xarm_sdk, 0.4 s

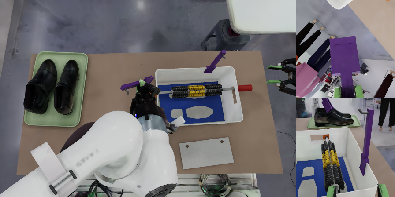R 538 -458 224, 18 97 -19, 98 -17 8, 50. L 486 22 270, 83 14 -54, -50 59 -63, 14. Camera 305 3 847, 23 -1 -97, -2 -100 0
right.set_servo_cartesian([538.1, -458.3, 224.4, 156.4, -78.2, 103.5])
right.set_gripper_position(517)
left.set_servo_cartesian([486.5, 22.2, 270.2, -130.1, 33.9, -105.8])
left.set_gripper_position(141)

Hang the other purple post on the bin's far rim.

right.set_servo_cartesian([538.2, -458.5, 224.3, 156.5, -78.2, 103.5])
right.set_gripper_position(512)
left.set_servo_cartesian([521.6, -19.6, 271.5, -142.8, 41.7, -125.4])
left.set_gripper_position(0)
